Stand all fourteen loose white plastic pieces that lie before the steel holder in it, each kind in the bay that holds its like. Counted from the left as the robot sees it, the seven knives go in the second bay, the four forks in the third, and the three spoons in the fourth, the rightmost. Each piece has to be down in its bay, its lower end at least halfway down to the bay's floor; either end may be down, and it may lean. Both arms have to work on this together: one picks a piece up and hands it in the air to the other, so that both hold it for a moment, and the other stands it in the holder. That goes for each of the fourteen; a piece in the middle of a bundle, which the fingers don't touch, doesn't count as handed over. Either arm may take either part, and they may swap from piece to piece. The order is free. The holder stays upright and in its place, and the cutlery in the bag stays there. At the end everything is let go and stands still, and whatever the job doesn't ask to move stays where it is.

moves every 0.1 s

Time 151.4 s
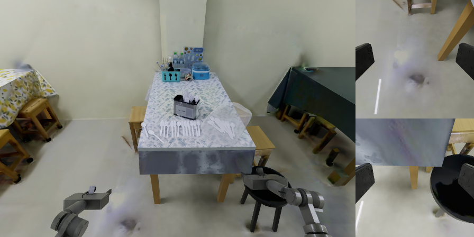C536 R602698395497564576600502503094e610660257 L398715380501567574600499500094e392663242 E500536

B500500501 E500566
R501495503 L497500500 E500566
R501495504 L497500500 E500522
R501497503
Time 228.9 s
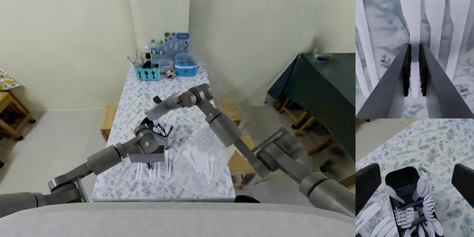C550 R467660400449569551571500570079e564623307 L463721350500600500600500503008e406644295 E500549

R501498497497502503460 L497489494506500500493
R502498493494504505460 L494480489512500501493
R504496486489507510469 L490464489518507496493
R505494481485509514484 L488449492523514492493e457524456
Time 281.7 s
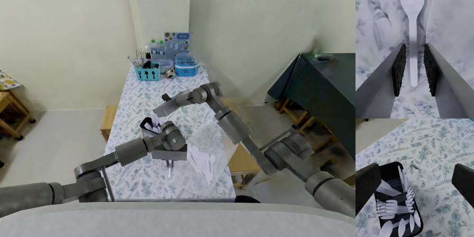C550 R477660404450570551571500570079e570624309 L489717351500600499600500494019e429633302 E500549

Re495502496 L498503502
L499501502
hold
hold
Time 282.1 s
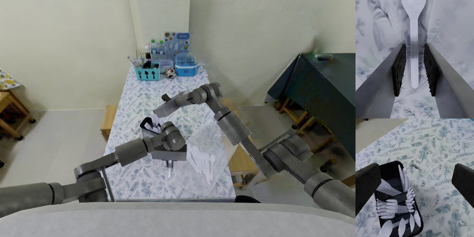C550 R476661404449570551571500571079e569624308 L489717350500600499600500494019e429633302 E500549

L499500502
L499500502
hold
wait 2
L498501500500498500500
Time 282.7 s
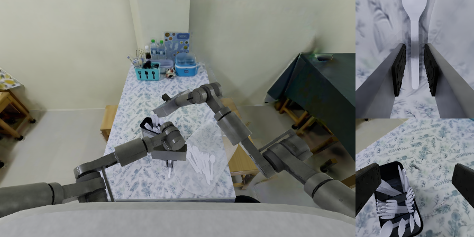C550 R477661404450570551571500570079e569624308 L489717351500600500600500494019e429633302 E500549

L497502500
L499504500
L500507500
L500506500
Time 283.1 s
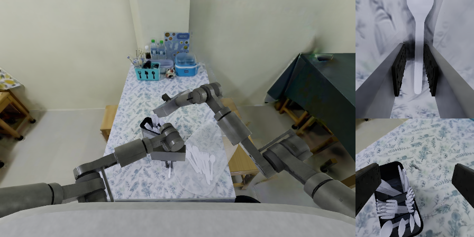C550 R476661404450570551571500571079e569624308 L488720351500600500600500496019e428634302 E500549

L500504500
L500502500500499501480
L500499500500499500480
L500499500500500500492
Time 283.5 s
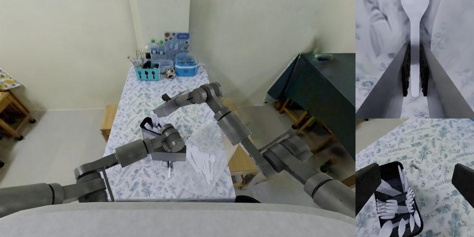C550 R476661404450570551571500571079e569624308 L488721351500600500600500496009e429633301 E500549

L499500500500500500492
L500500500500500500492
hold
R500499497498502502460 L503488493
R499498494496503504460 L506478487
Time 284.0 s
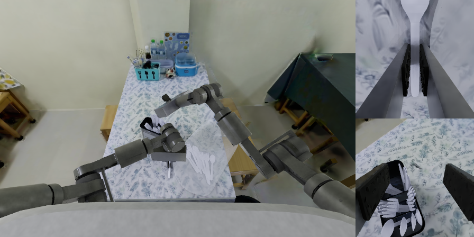C550 R477661404450570550572501570059e569625308 L488719350500600500600500497009e428634301 E500549

R497498486492505508469 L504460482502504497492
R497496480488508511484 L500444478504507495492
R496496476486509513494 L482447489508514490492
R495496475485509514500 L469452501512520485492e440523486
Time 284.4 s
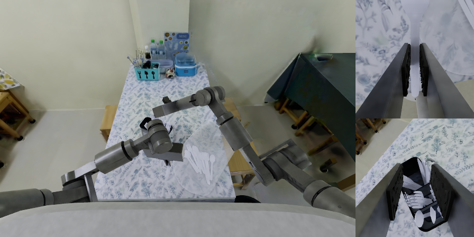C550 R474659395444569545577524560029e569629304 L488697343511599507598490482009e417640299 E500549

R496497473484510515500 L459460507513521485492e434520482
R496496473484510515500 L460463508512522484492
R495497474485510514500 L458468517513522483492
R495496474485510514500 L457472524513522483492
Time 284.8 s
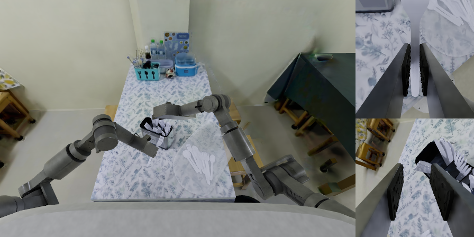C550 R473658384435565538576553538028e568636296 L471681348540590517580475446009e385645293 E500549

R496496475486509513500 L457481533512521485492
R496496477487508512500e506513485 L460486540512520484492
R497498484491506509500e509509492 L469492533509514488492
R499499491495503505500 L480495523505509492492
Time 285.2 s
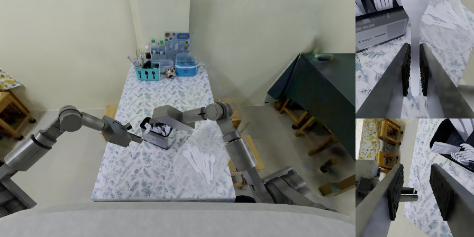C550 R470656374428560534567572517028e568641289 L455675363565575515552471420009e359637291 E500549

R492506500497502502500 L492497511502504496492
R483513507 L497499504
R482514510e497493508
R481514508e498492510
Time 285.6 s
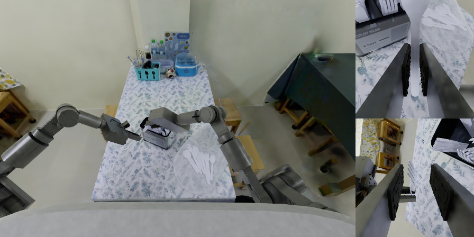C550 R464662376428560534567573514028e567640290 L453675365566574515550471419009e358635291 E500549

R490506505501500500472
R498501502500500500472
R500500501500500500492
hold
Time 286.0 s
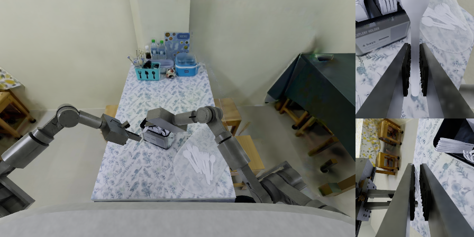C550 R462663377427559534567573515005e566639291 L453675365566574514550471419009e358635291 E500549

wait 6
R500499500500500500507 L500499500500500500516
L500499500500500500516
R501491503504498497500 L490489497500500500517
R502483507508496495500e509490516 L479478495500500500512
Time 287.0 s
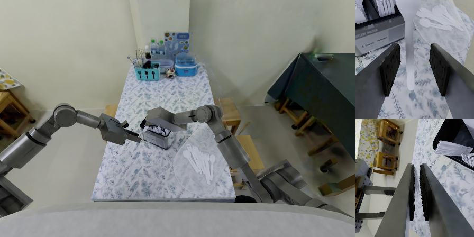C550 R462661378428560535568570519005e567638293 L451671364567573514550470418033e355634290 E500549

R503469513514493490500e510483526 L464490496
R505458517520491486500 L453506496
R505455516523490485500 L459512497
R505458514523490484500 L467513498
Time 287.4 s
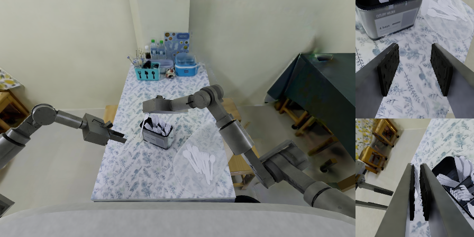C550 R464646384434562543575550543005e569630303 L435672363566573514550471418035e345631285 E500549

R506468515522491485500 L483507499
R509478517521491485500 L496502499
R512489518520491486500
R514498518519492487500e509502501
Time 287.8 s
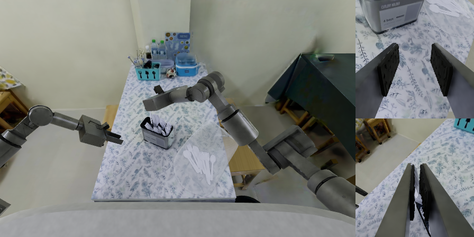C550 R468636392442560555574510567005e573624310 L431674363566574514550471419035e343631283 E500549

R512503514513495491500e504506496
R507504508508496495500
R504510504504498497500
R502517501
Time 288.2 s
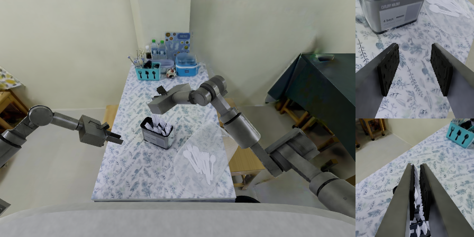C550 R471639395443557559571497571005e576627309 L431674363566574514550471419035e343631283 E500549

R501530500e497516484
R501541501e497520480
R501551500
R502557500
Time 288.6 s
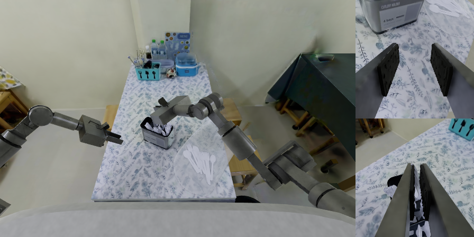C550 R471654396444557560571497570005e575633303 L431674363566574514550471419035e343631283 E500549

R502557500
R501553500
R501535500
R500519500
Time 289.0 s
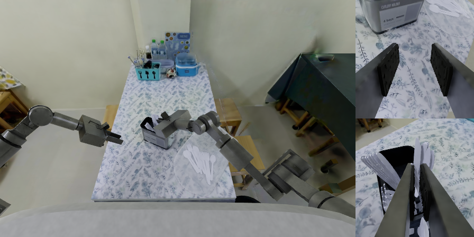C550 R473678396444558559571497570005e576639297 L431674363566574514550471419035e343631283 E500549

R500508500500500500514
R500502500500500500506
R499491500
R499481499
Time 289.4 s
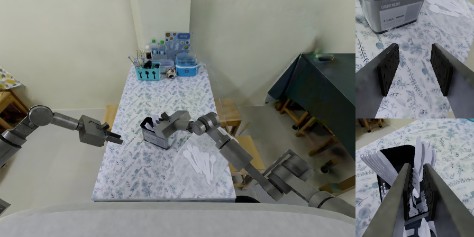C550 R472677396444558559571497570012e575638298 L431674363566574514550471419035e343631283 E500549

R489469497495500496540
R478458498490500493540
R477463498492499495540
R483478498494500496528
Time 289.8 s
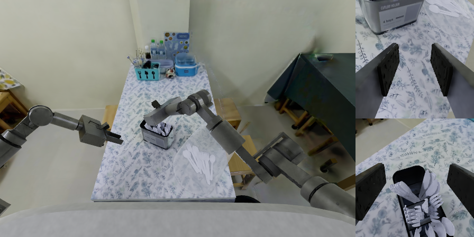C550 R464662395448568552571499571073e566627305 L431674363566574515550471419035e343631283 E500549

R491491498496500498511
R497496499
hold
hold
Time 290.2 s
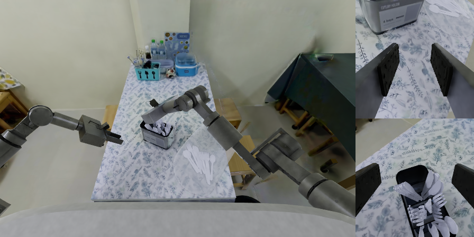C550 R463661395449570551571500571079e564624307 L431674363566574514550471419035e343631283 E500549

hold
hold
hold
hold
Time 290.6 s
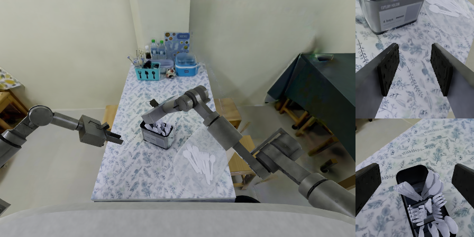C550 R463661395449570551571500571079e564624307 L431674363566574514550471419035e343631283 E500549

hold
hold
hold
hold
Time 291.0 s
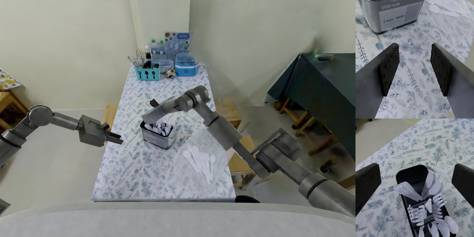C550 R463661395449570551571500571079e564624307 L431674363566574514550471419035e343631283 E500549

hold
hold
hold
hold
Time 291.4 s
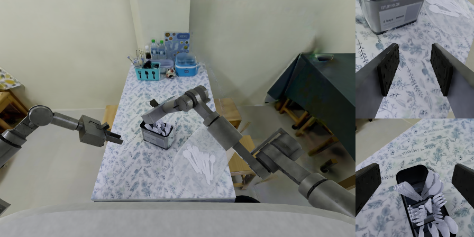C550 R463661395449570551571500571079e564624307 L431674363566574514550471419035e343631283 E500549

done
